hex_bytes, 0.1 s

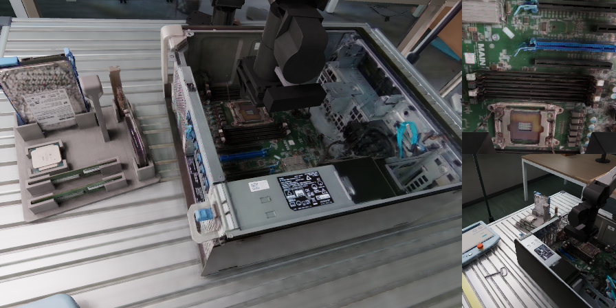R 108 382 436, 1 100 -1, -95 1 -31, 27. Camera 476, 15 80 58, 98 -18 0

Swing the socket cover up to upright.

80B80382880980F80BA1E
